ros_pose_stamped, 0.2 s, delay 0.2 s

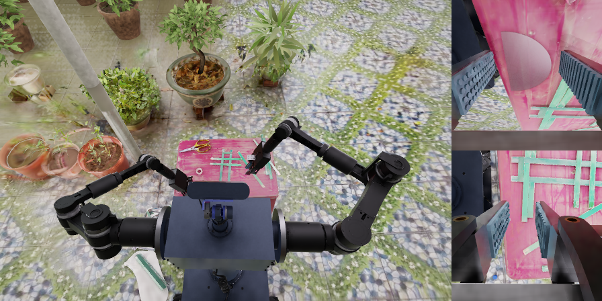R 403 -113 211, 1 34 -94, 100 0 1, 27. L 359 188 21, 0 -44 -90, 100 0 0, 64. Camera -198 -40 1317, 54 4 -84, 3 -100 -2
right_pose: {position: {x: 0.4033, y: -0.1128, z: 0.2106}, orientation: {x: -0.697, y: -0.695, z: -0.125, w: 0.121}}
right_gripper: {position: 0.0266}
left_pose: {position: {x: 0.3590, y: 0.1883, z: 0.0214}, orientation: {x: 0.688, y: 0.690, z: -0.159, w: 0.158}}
left_gripper: {position: 0.0639}

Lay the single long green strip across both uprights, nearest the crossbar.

right_pose: {position: {x: 0.4020, y: -0.1102, z: 0.2082}, orientation: {x: -0.698, y: -0.695, z: -0.125, w: 0.121}}
right_gripper: {position: 0.0284}
left_pose: {position: {x: 0.3625, y: 0.2204, z: 0.0637}, orientation: {x: 0.688, y: 0.690, z: -0.158, w: 0.158}}
left_gripper: {position: 0.0660}
